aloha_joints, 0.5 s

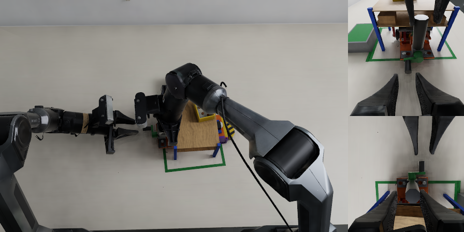R joints 41 121 -97 14 67 -60, 302 26 107, -8 24 -97, 99 10 -6, 37. L joints 2 126 -51 99 -63 -26, 325 116 48, 9 -87 -48, -100 -10 -1, 28. Camera 3 3 850, 41 -1 -91, -2 -100 0
[0.037, 2.206, -0.893, 1.724, -1.091, -0.453, 0.28, 0.711, 2.117, -1.691, 0.250, 1.163, -1.046, 0.37]

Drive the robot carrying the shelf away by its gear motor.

[-0.038, 2.140, -0.966, 1.549, -0.852, -0.417, 0.28, 0.652, 1.878, -1.567, 0.169, 1.109, -0.775, 0.42]
